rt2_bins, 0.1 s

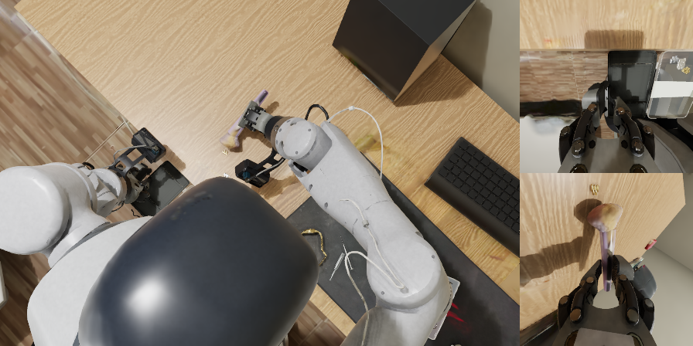R 361 212 58, -3 66 -75, -33 70 63, 18. L 108 286 -6, 36 0 -93, 0 -100 0, 1. Camera 143 -32 1275, 12 12 -99, 70 -72 0

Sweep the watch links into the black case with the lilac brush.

0 125 127 127 130 126 128 255 128 128 128 128 128 128 255
